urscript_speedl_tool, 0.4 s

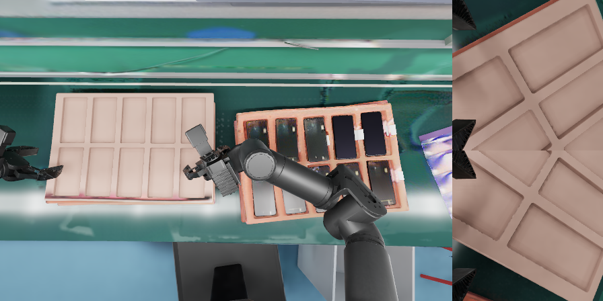R -67 823 92, -27 93 25, 85 11 52, 108. L -565 823 87, 28 93 25, 84 -12 -52, 108. Camera 930, 0 99 14, 100 0 0

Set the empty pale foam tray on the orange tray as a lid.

speedl(in_tool([0.000, -0.002, 0.006, 0.00, 0.00, 0.00]), a=5) # right
rq_move(0) # right
speedl(in_tool([-0.002, -0.002, 0.005, 0.00, 0.00, 0.00]), a=5) # left
rq_move(0) # left
